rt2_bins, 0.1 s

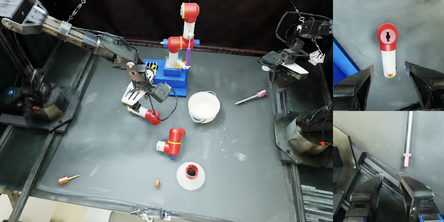R 180 -377 71, -40 15 -91, 81 52 -27, 25. L 34 114 76, -3 -5 -100, -94 33 1, 56. Camera -426 -59 777, 53 9 -84, 15 -99 -2

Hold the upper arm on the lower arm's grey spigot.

0 130 127 126 144 135 126 151 128 128 128 128 128 128 25
